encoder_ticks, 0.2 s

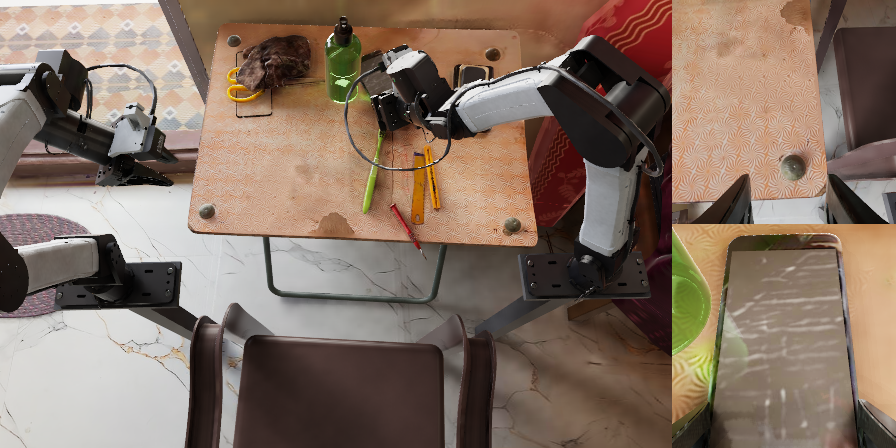R joints 46 115 57 11 15 16, 359 -90 13, 64 30 -71, 42 -91 0, 70. L joints 0 67 48 -78 44 99, 147 285 152, -7 -70 -71, -100 9 0, 37. Camera -219 15 886, 34 1 -94, -2 -100 -2
2572,3354,2695,2171,2215,2226,70,2053,2806,2598,1163,2552,3170,37

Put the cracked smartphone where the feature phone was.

2568,3336,2696,2140,2217,2227,60,2053,2806,2598,1163,2552,3170,36
